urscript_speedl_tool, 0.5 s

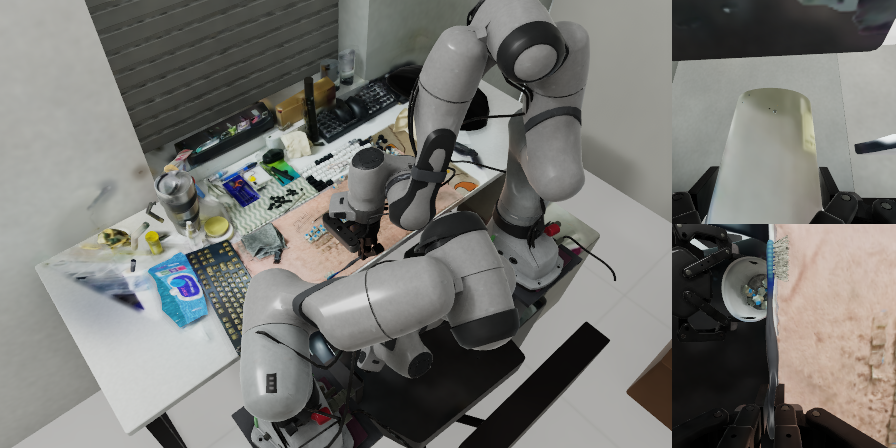R 76 1112 817, 1 100 0, -62 0 79, 9. L 24 1260 727, -48 54 70, -82 0 -57, 80. Camera 1176, 0 77 64, 100 0 0

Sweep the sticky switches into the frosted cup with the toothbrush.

speedl(in_tool([-0.089, 0.059, 0.004, -0.01, 0.00, -0.01]), a=5) # right
rq_move(255) # right
speedl(in_tool([-0.032, -0.001, -0.075, 0.00, 0.00, 0.00]), a=5) # left
rq_move(141) # left
